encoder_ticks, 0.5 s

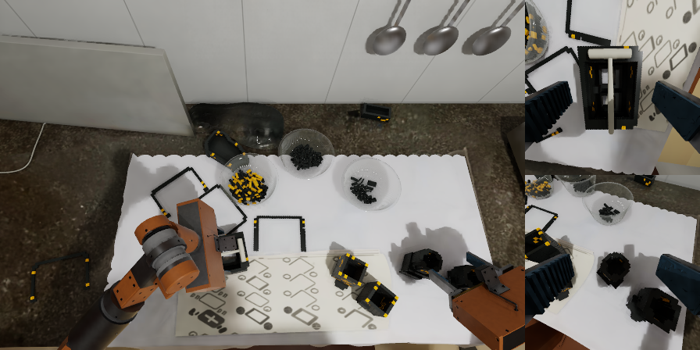R joints 106 -86 -82 -123 22 100 -20, 433 -263 153, 62 25 -74, 38 -93 1, 85. L joints -121 -79 131 -107 -39 111 25, 473 231 115, 4 -20 -98, -98 -21 0, 84. Camera 376 146 798, 38 -1 -92, 0 -100 1
3256,1068,1120,653,2293,3191,1826,85,668,1151,3533,829,1608,3315,2327,84

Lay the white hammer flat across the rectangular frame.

3256,1068,1120,653,2293,3191,1826,86,638,1143,3522,811,1582,3356,2306,88
